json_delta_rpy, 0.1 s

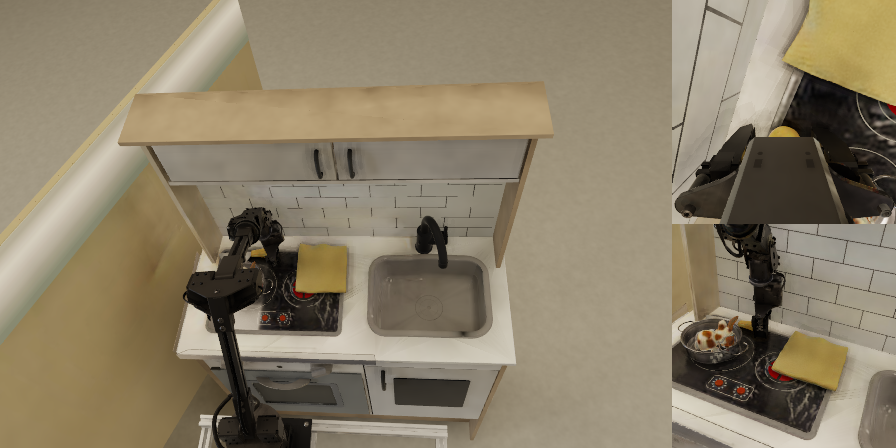R 391 38 24, 13 0 -99, -92 -37 -12, 47. Camera -199 -251 1035, 54 13 -83, 7 -99 -10

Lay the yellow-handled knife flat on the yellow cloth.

{"arm": {"position": {"x": -0.4, "y": 0.0, "z": -0.6}, "rotation": {"roll": -0.1, "pitch": -0.3, "yaw": -0.2}, "grip": 0.06}}
